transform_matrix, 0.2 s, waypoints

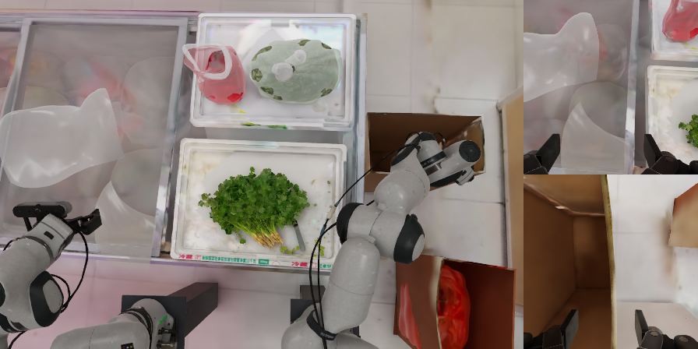R 545 -730 -131, 0 0 -100, -100 4 0, 62. L 350 361 394, 48 1 -87, 1 -100 0, 89. Camera 288 -206 1403, 16 8 -98, 1 -100 -8
right matrix: -0.043 -0.999 -0.004 0.545 -0.999 0.043 0.005 -0.730 -0.005 0.004 -1.000 -0.131; gripper: 0.062
left matrix: 0.875 0.010 0.484 0.350 0.008 -1.000 0.008 0.361 0.484 -0.003 -0.875 0.394; gripper: 0.089

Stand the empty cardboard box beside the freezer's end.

right matrix: -0.044 -0.999 -0.004 0.541 -0.999 0.044 0.006 -0.731 -0.006 0.004 -1.000 -0.168; gripper: 0.052
